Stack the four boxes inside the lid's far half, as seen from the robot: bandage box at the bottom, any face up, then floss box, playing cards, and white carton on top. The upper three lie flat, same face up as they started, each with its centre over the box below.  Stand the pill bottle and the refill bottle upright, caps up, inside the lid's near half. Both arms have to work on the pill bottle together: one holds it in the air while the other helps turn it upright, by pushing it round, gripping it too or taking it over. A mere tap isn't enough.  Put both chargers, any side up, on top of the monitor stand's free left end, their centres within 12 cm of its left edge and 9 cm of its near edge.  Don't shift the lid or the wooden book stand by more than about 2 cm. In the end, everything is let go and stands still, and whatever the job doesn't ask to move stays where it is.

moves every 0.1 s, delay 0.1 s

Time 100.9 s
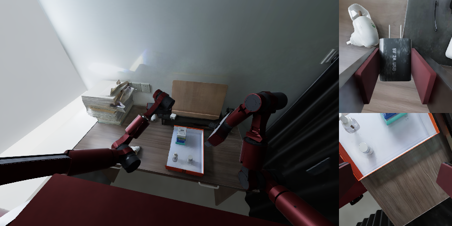C542 R556626338486596524569492572092e581625288 L488650410501590544600503491032e446619320 E510542

L519497516498508497500e501479515
L511497508499505498500e501487508
L504498503e500495503
hold
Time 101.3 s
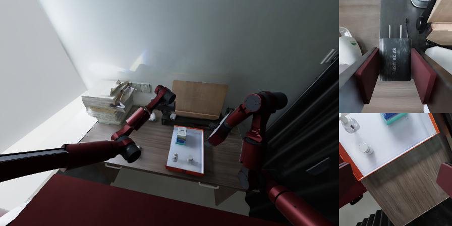C542 R556626338486596524569492572092e581625288 L495649415509591541598499480032e447612326 E510542

hold
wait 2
L501505500
L501511500
L501511500
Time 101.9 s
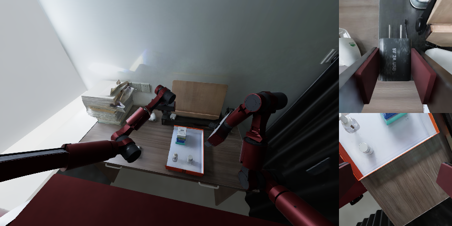C542 R556626338486596524569492572092e581625288 L495650416509591541598499480032e447612326 E510542

L500508499
L500507499
L500504500500499500517
L500501500500499500517
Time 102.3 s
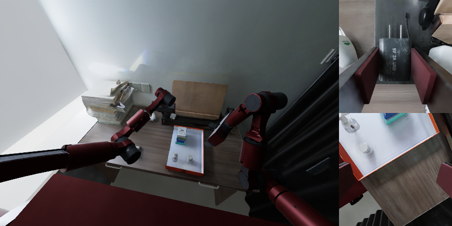C542 R556626338486596524569492572092e581625288 L495654416509591541598499480038e446613325 E510542

L500499500500500500505
hold
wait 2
L500477496
L499454492
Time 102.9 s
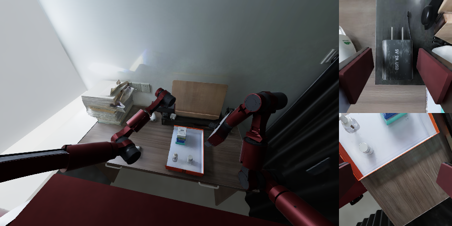C542 R556626338486596524569492572092e581625288 L495653415509591541598499481048e447612325 E510542

L499446490500500500540
L499445490500500500540
L500468495500500500519
L501492499
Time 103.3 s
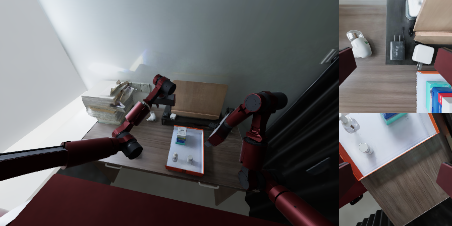C542 R556626338486596524569492572092e581625288 L494632412508591541598500481090e449607327 E510542

L500500500
hold
hold
hold
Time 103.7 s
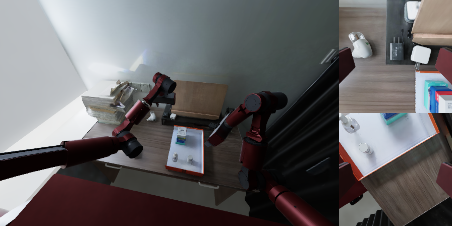C542 R556626338486596524569492572092e581625288 L494631412508591541598499481092e449606328 E510542

hold
hold
hold
hold
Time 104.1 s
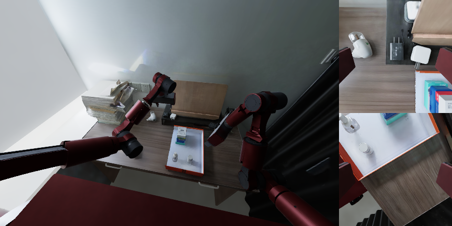C542 R556626338486596524569492572092e581625288 L494631412508591541598499481092e449606328 E510542

hold
hold
hold
hold
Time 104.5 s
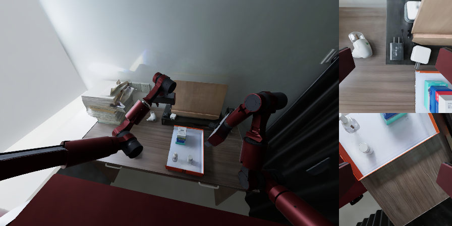C542 R556626338486596524569492572092e581625288 L494631412508591541598499481092e449606328 E510542

hold
hold
hold
hold
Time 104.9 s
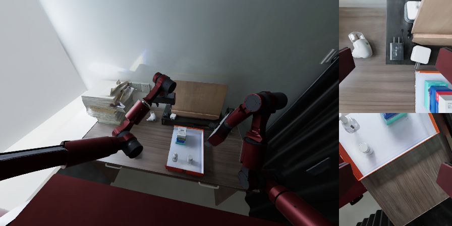C542 R556626338486596524569492572092e581625288 L494631412508591541598499481092e449606328 E510542

done
